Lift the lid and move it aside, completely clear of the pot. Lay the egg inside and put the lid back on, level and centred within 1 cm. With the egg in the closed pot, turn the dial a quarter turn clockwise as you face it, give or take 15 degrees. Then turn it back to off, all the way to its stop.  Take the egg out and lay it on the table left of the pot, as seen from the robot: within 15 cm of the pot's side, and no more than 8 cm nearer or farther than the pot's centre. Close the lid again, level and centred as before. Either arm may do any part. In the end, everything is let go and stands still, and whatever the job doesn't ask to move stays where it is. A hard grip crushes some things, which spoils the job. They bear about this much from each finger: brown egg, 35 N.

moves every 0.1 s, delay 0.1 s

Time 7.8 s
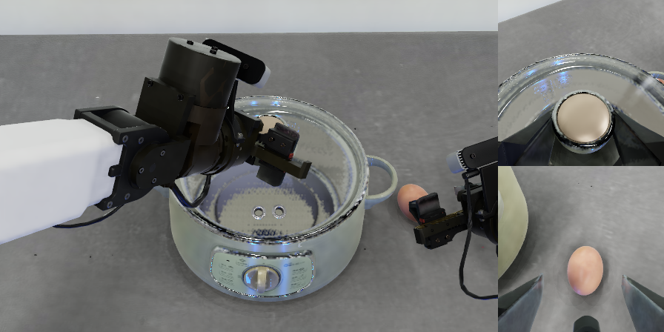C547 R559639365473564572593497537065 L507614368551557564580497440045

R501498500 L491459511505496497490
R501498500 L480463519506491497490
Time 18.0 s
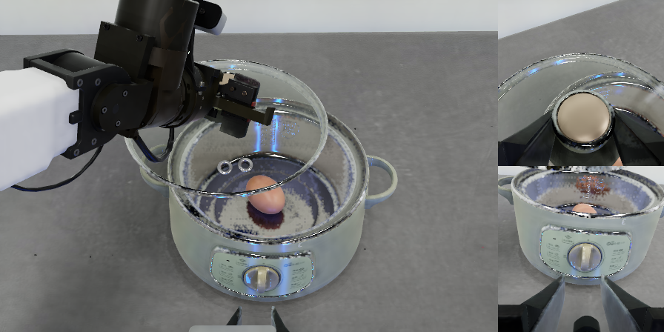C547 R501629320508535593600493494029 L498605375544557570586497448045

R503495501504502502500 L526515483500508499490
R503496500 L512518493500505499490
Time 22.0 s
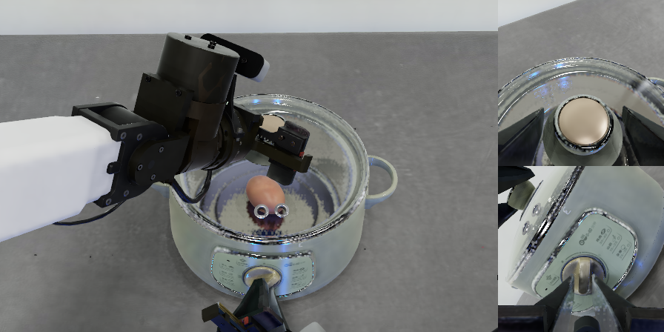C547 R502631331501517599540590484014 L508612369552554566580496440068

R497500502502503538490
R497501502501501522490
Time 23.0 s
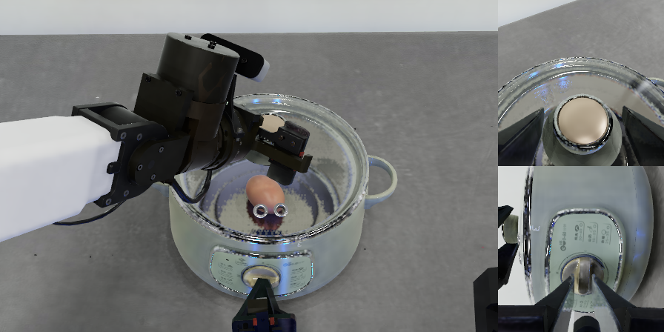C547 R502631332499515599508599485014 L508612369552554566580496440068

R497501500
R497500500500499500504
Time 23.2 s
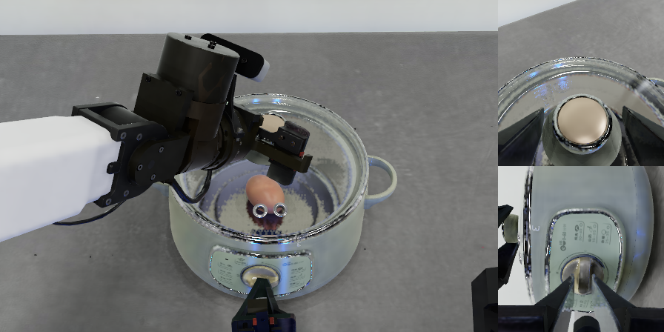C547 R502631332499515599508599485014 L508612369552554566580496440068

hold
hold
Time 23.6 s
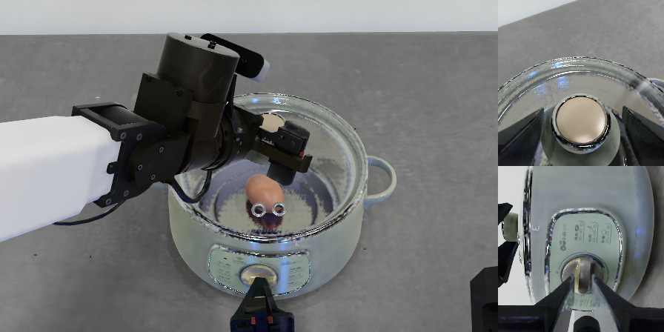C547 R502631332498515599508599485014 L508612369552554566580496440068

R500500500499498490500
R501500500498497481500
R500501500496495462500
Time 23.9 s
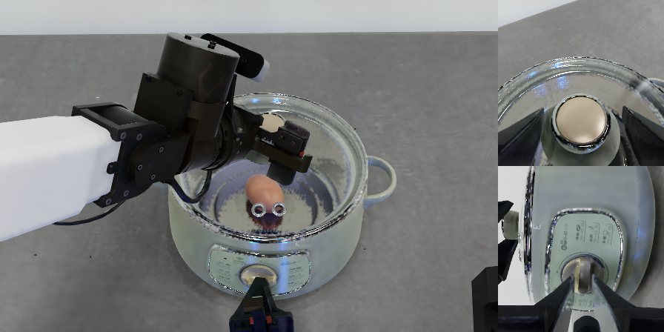C547 R502631332498516599514598485014 L508612369552554566580496440068

R501501499495493448500
R501502499495492438500
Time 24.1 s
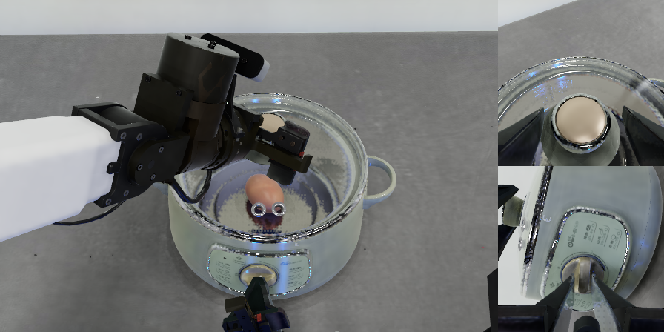C547 R501631332499519598545588484014 L508612369552554566580496440068

R502502500495492434500
R503502499495492434500
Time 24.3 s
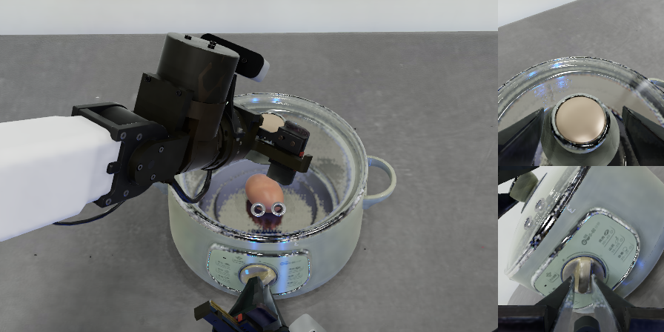C547 R501632332501521598569571485013 L508612369552554566580496440068

R504502499495492435500
R505502499496493443500
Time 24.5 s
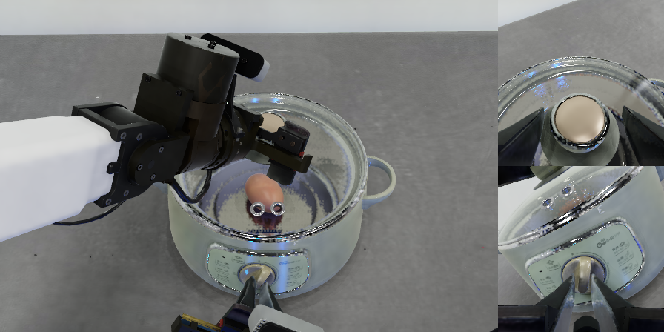C547 R501632332504522597592538488013 L508612369552554566580496440068

R505502499496495450500
R505502499498497464500
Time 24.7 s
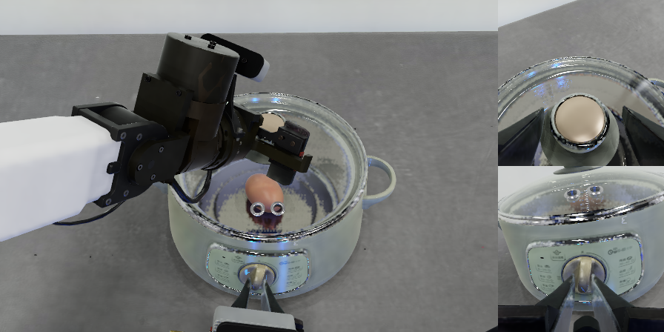C547 R501633332507523597600499493013 L508612369552554566580496440068

R505502499499498475500
R505502499500500486500 L500504501501500500500
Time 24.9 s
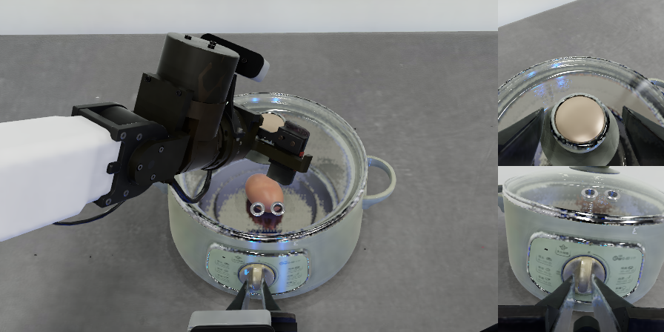C547 R501633332508523597599487495013 L508612369552554566580496440068

R505502499500501492500 L500508503503500500500
R505501499500501494514 L500505503503500500460
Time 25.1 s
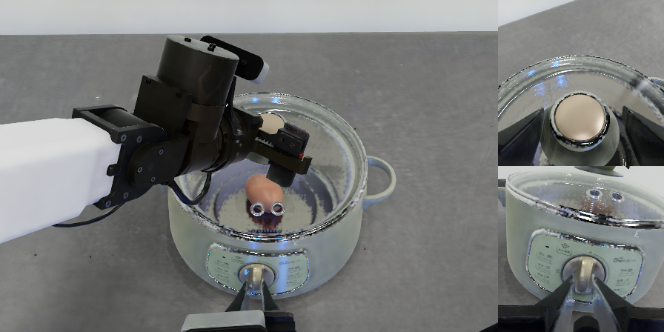C547 R501633332509522597598482495013 L508614369552554566580496440068

R505501499500501495511 L501501503502500500460
R504500499501501497507 L501500502501500500460
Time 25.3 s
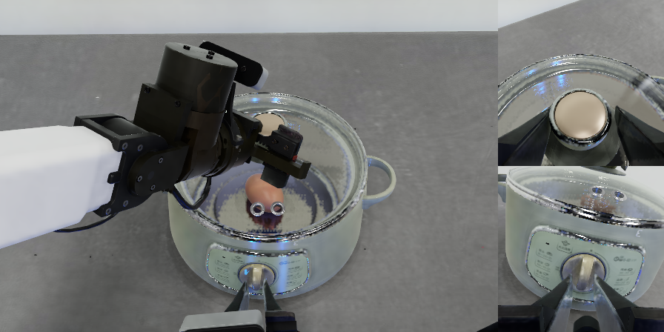C547 R501634332509523597598479496020 L508614370552553567580497440050

R504498499502502499500 L501501501500500500460
R503497499 L501501501500500500460
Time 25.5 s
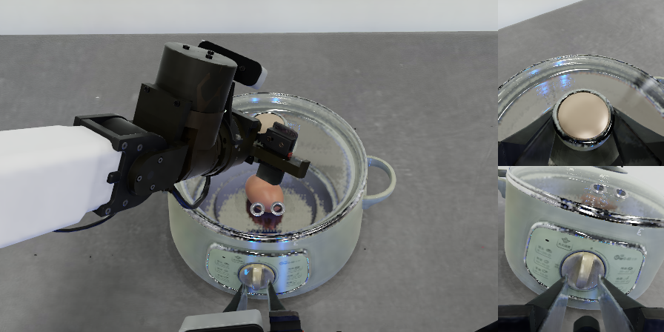C547 R502635332509523597597478496024 L507614370552553567580497441046

R502497499 L501501501500500500460
R501499499 L501490501
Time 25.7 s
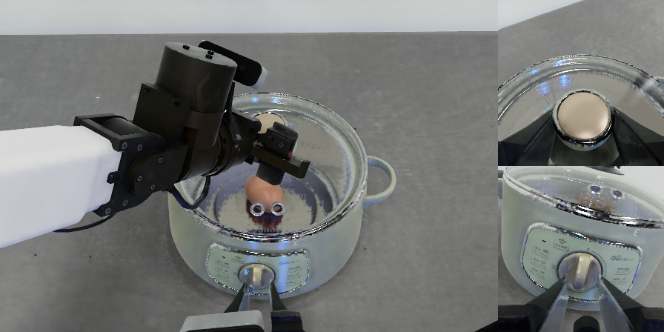C547 R502634332510522597597477495024 L507614370552553567580497441046

L501480501
R499497490 L501471501
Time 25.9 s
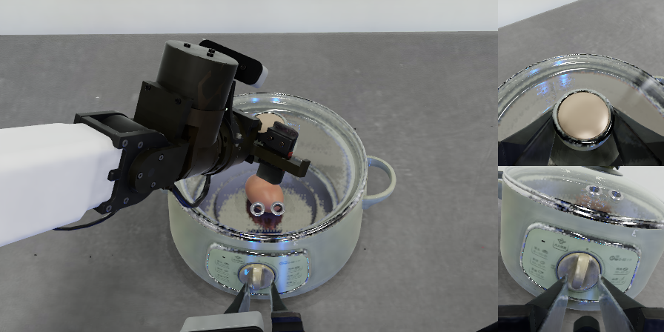C547 R502634332510522597597477495024 L507614369551556566580497441046

R499495480 L502461502503500498490
R498490481497498499534 L494461508504497498490
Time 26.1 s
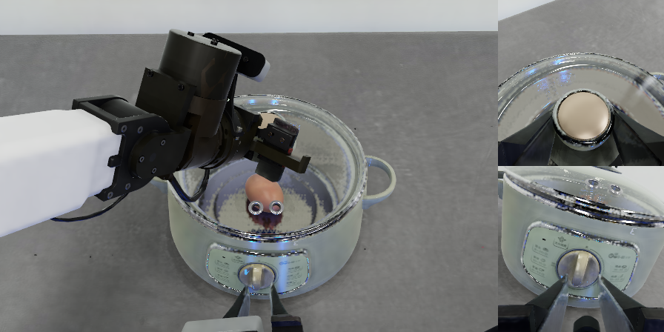C547 R502634329510522597597477495024 L507613369549559564581497441046

R499485488493497498534 L487462514505494497490
R497473500486495497521 L467469527505489498490
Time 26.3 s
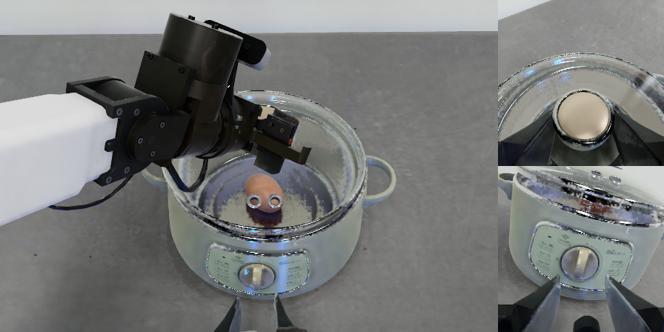C547 R502630326509525597597476497054 L505609370548560564581497442046

R496464507481493496500 L449475536505485499490
R498461519477491495500 L438477543505483499490
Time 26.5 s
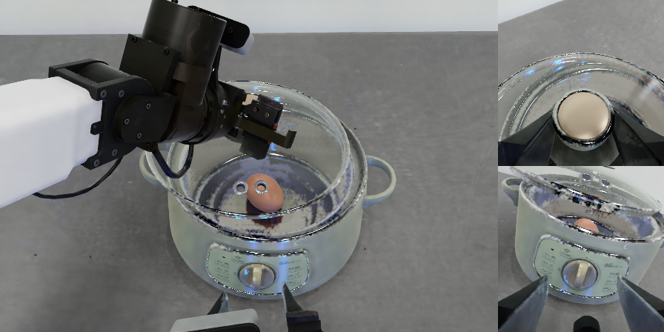C547 R501625326506532595597475502057 L499609373544561566585497447046

R501465527475489492500 L438477544506484499490
R503474533473487492500 L442479543507486498490
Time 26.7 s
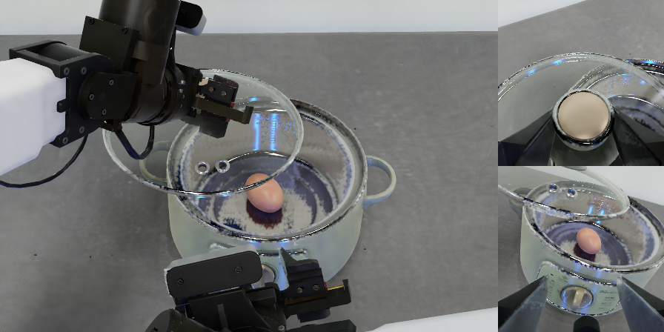C547 R500614332502548588596475512057 L482608382532562571592499460046

R504480535472486492500 L443481542507487498490
R505490536472485493500 L443481542507487498490
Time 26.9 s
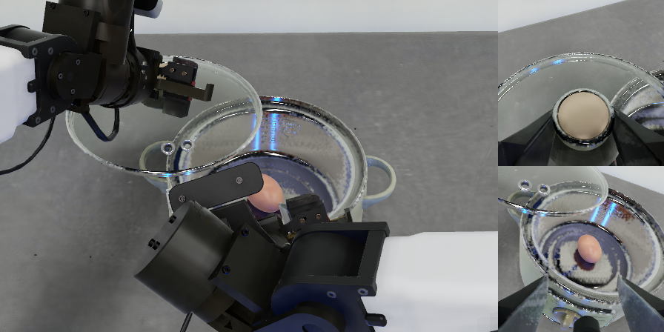C547 R501609338499558581594474520057 L473608387527562573594499467046

R506498537472485494500 L442479542508487498490
R506508535473485496500 L443479541510487497490
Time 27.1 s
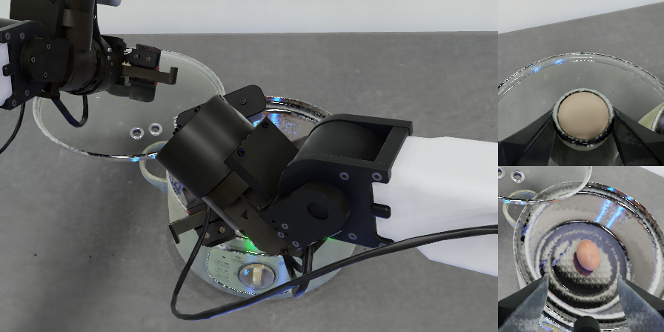C547 R502606348494574567591476534057 L459609396518562576598499478046

R506512533474486497500 L444479541510487497490
R505518529475487498500 L456477535511489497490
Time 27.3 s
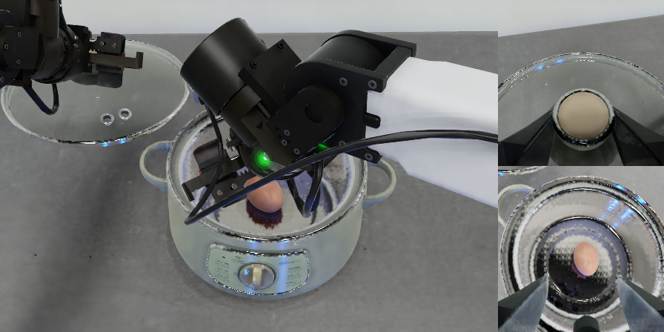C547 R504608356491584554588481544057 L447610402511562578599499487046

R506521526476487499500 L467475529511491497490
R505527519478488499500 L485474519510495497490
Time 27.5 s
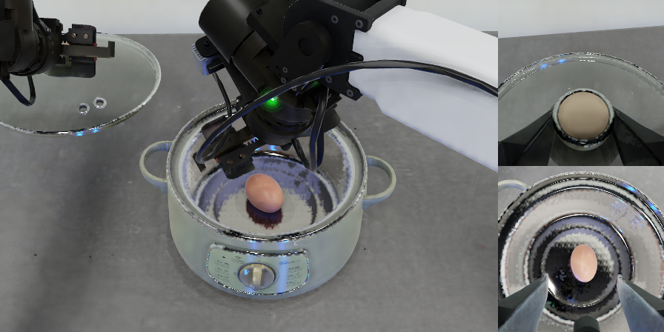C547 R504610361490589544585485550057 L440610406507561579600499492046

R503531514480489500500 L497475512509499498490
R499533506485492500500 L502475508509500499490
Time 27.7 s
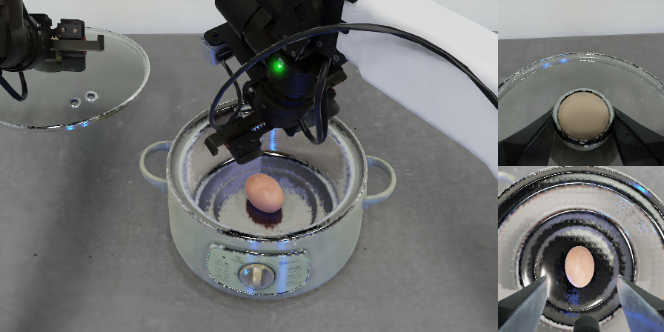C547 R506615366488594532582491556057 L438610407505560580600498495046

R498533501491495501500 L502475508509500499490
R496518499496497502500 L501475508509500499490
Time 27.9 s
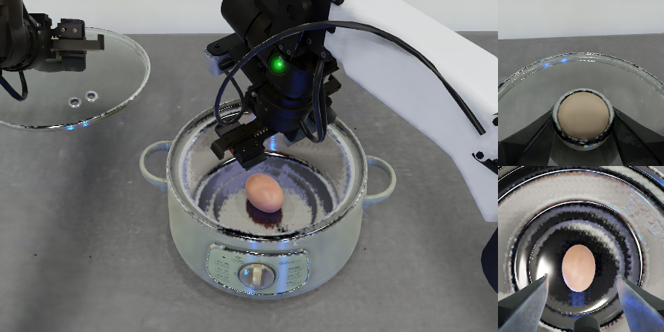C547 R506623366489597521580496560057 L438610408505560580600498495046

R496505501499498503500 L501476508508500499490
R497498502 L501479506507500499490
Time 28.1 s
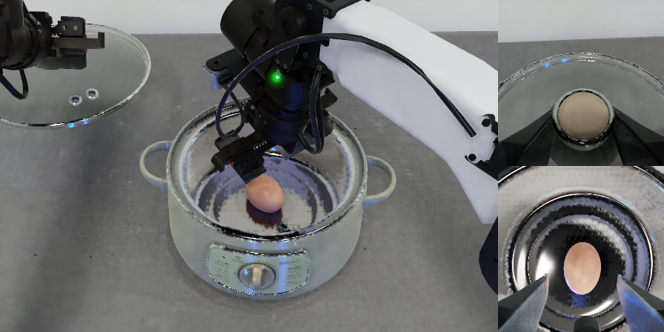C547 R506625366488597521579497561057 L438608409506557582600498495046

R498499501 L501485504505500499490
R498499500 L500491501
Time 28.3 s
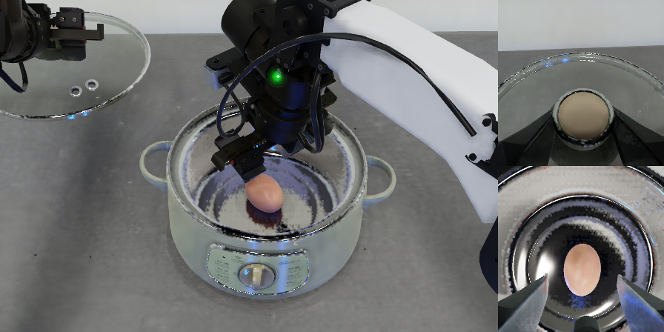C547 R506625367488597521579497561057 L438606410506555583600498495046

R498499500 L500495500
L501497500
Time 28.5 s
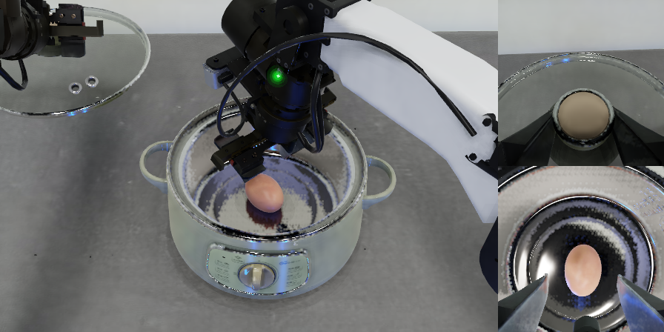C547 R505625367487597520579498562057 L438605410506554584600497495046

hold
hold
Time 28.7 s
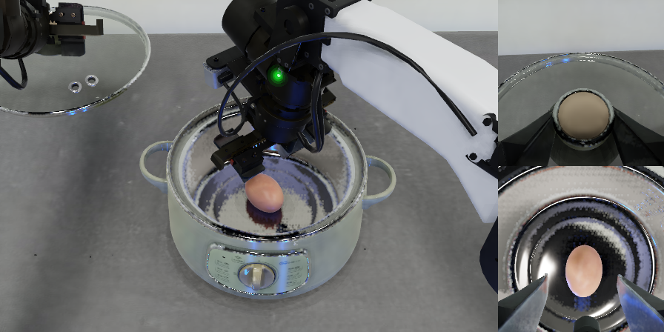C547 R505625367486597520579498562057 L438605410506554584600497495046

hold
R503509497500501499500
R507518493499503498500
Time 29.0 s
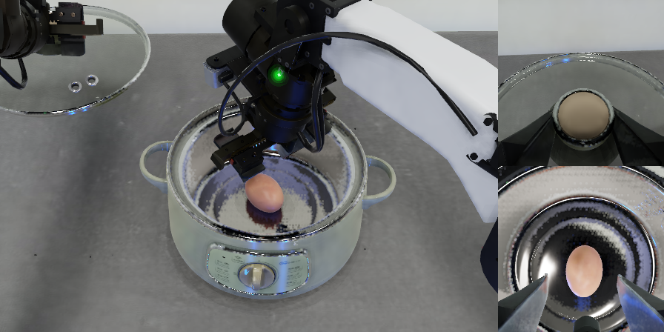C547 R505625366486597520579499562057 L438605410506554584600497495046

R502526499501503499500
R497530506502502501500
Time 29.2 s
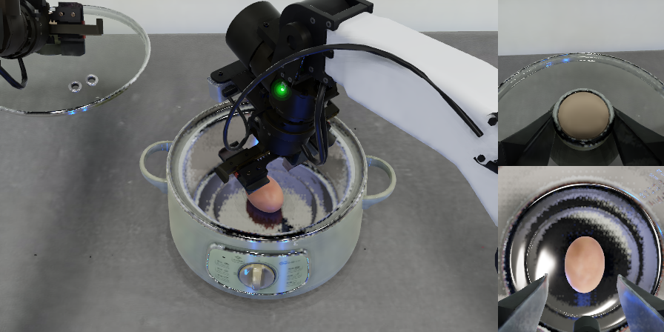C547 R507629364488597519579498561057 L438605410506554584600497495046

R494526509503501502500
R495520508
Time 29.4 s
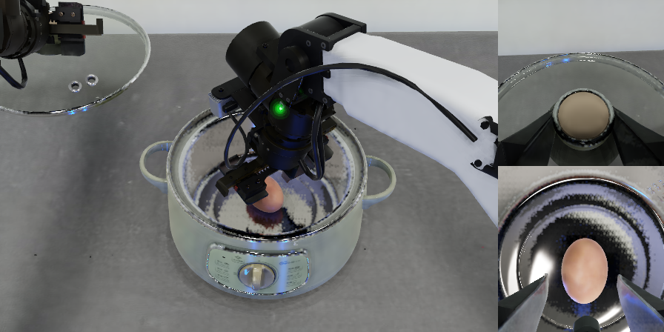C547 R506635365487597520579498561057 L438605410506554584600497495046

R497512505501501500478
R499505502500501500478
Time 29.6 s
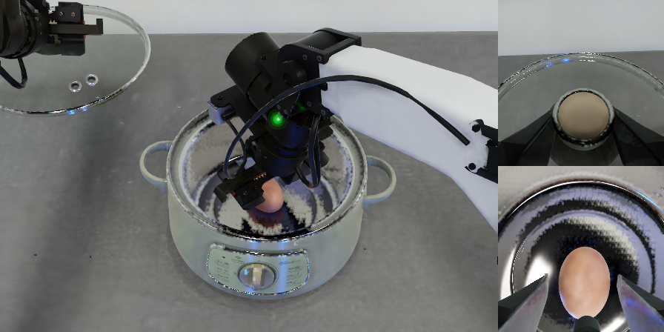C547 R505638367486597521579498561048 L438605410506554584600497495046

R500502500500501500487
R500502500500501500494
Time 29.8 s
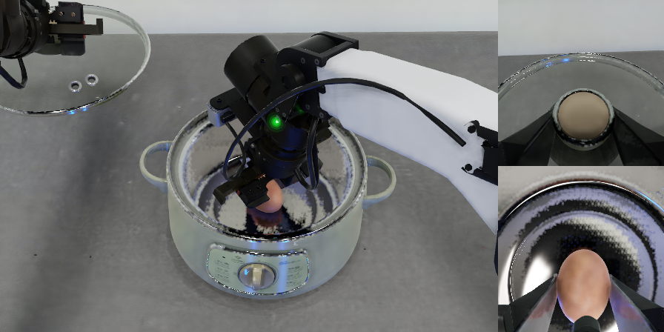C547 R505639367486597521580498561042 L438605410506554584600497495046

R500502500500501500494
R500502500500501500494
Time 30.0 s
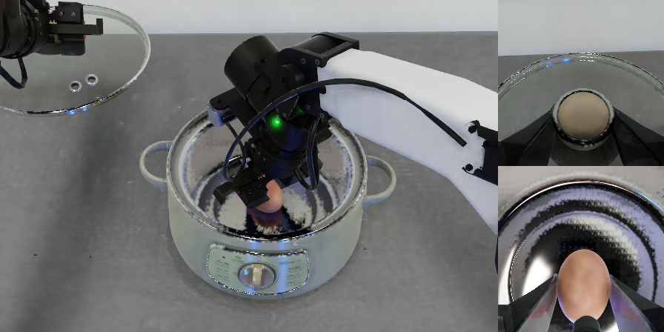C547 R505639367486597521580498560042 L438605410506554584600497495046

R503488497500500499504
R505474494
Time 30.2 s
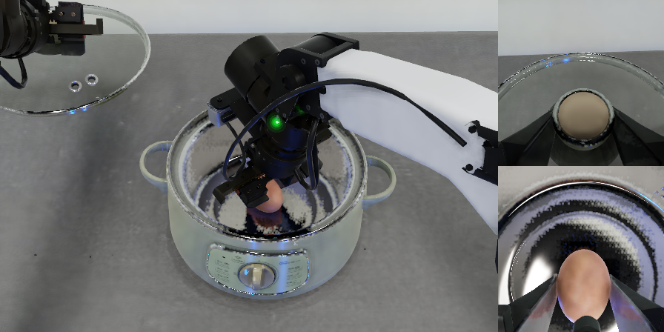C547 R506638366486597521580498560042 L438605410506554584600497495046

R503456491504498498500
R499444490510496497500
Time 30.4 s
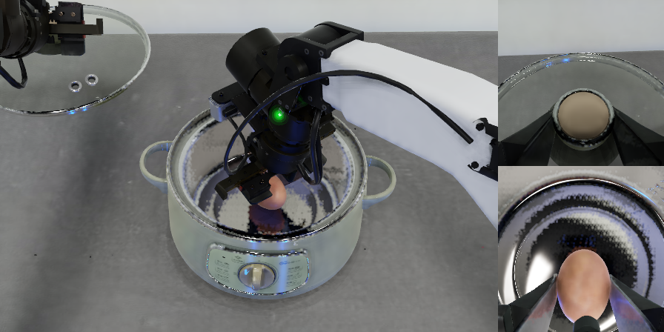C547 R506634366487597521580497560042 L438605410506554584600497495046

R483445481516492497500
R470451474519489497500
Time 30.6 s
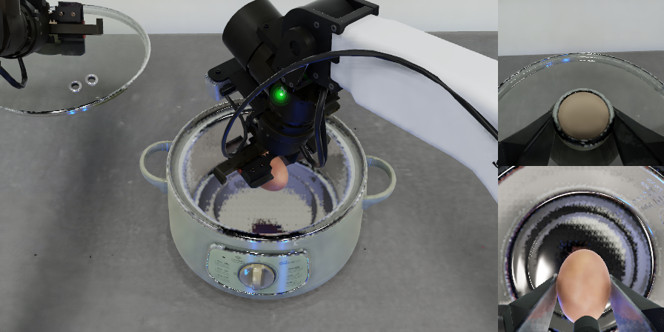C547 R505620363488594531578490562042 L438605410506554584600497495046

R459462463519488500500
R457471458517489502500
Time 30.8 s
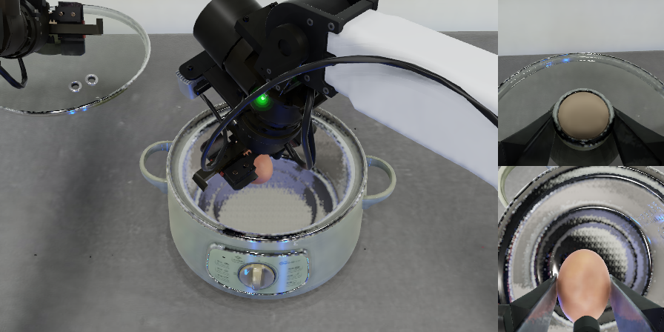C547 R497613355485590540571482568042 L438605410506554584600497495046

R454484457514490506500
R451494459513490508500
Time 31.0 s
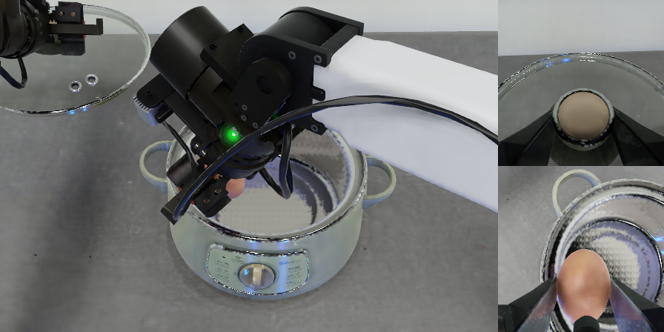C547 R491611348481587545567478571042 L438605410506554584600497495046

R449512472510491510500
R448523483508492511500
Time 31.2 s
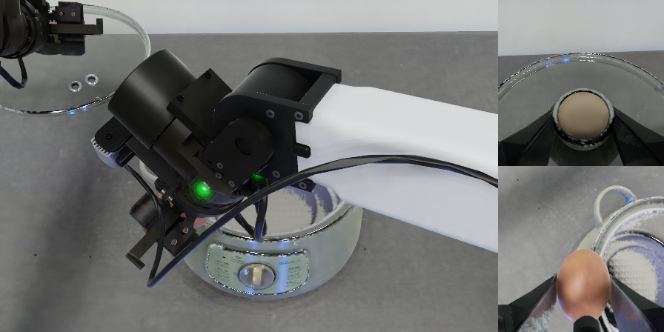C547 R482612339474583549563476574042 L438605410506554584600497495046

R450534503506495510500
R451541513505495509500
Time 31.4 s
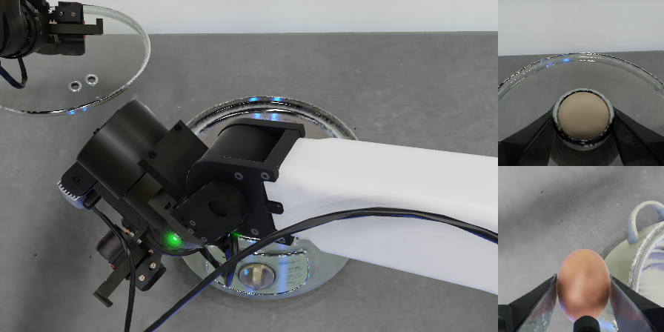C547 R473618337466580550561477576042 L438605410506554584600497495046

R456543523504496507500
R459542528504496506500
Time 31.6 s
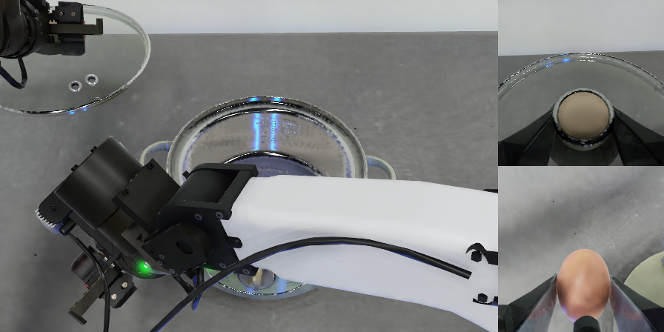C547 R462631340461577550559479578042 L438605410506554584600497495046

R469531527503498505500
R476522523502498504500
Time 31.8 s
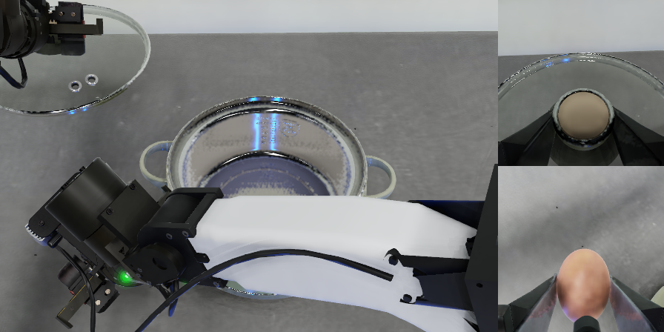C547 R458638344460576551559479578042 L438605410506554584600497495046

R486506513502499504500
R493499506502499503500
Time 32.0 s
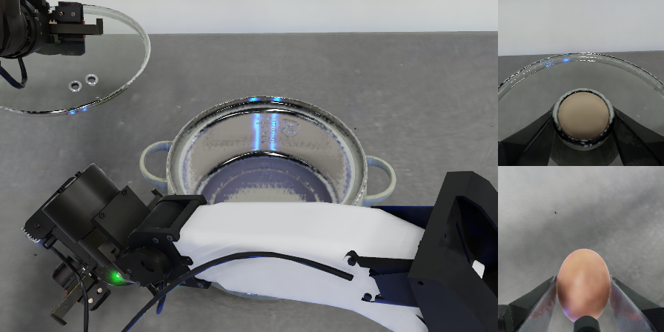C547 R454643348458575551558480579042 L438605410506554584600497495046

R496495502
R497496501
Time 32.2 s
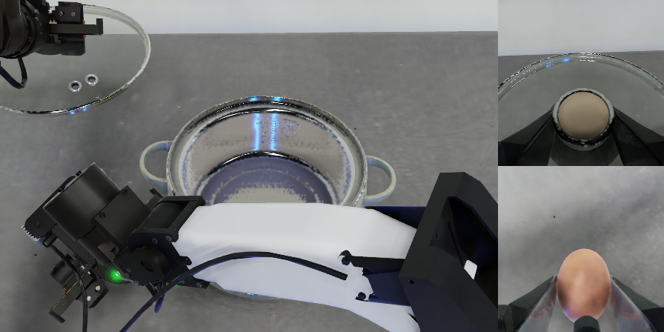C547 R454642348457574551558480579042 L438605410506554584600497495046

R498497501
R498497501
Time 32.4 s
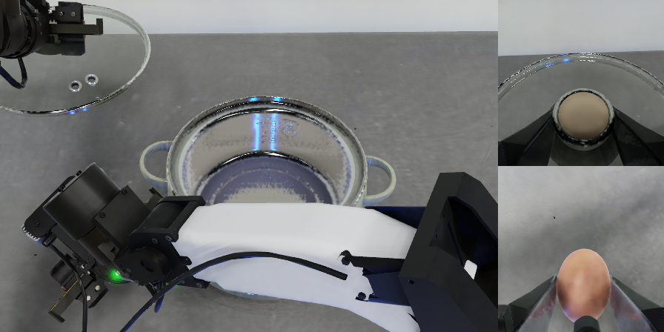C547 R453642348457574551558480579042 L438605410506554584600497495046

R498497500
R499498500
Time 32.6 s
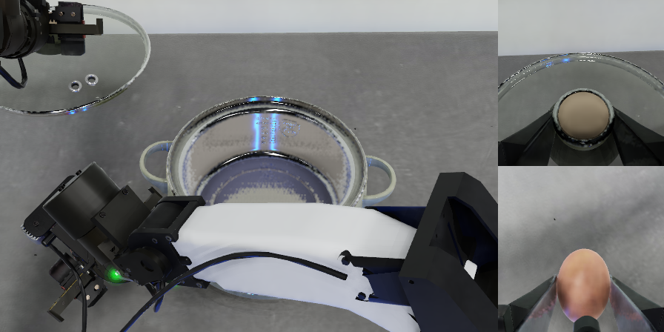C547 R453642348457574551558480579042 L438605410506554584600497495046

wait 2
R493509507
R487520514
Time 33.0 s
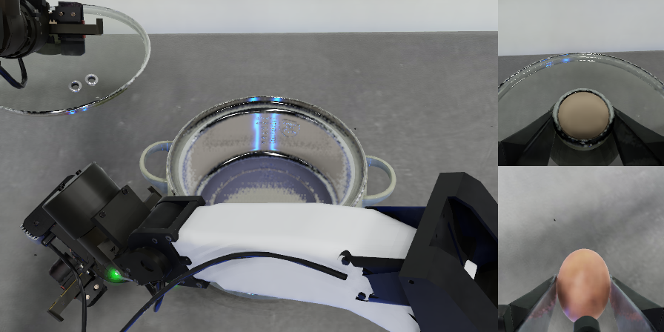C547 R453642349456573552558479579042 L438605410506554584600497495046

R487526516
R491524514
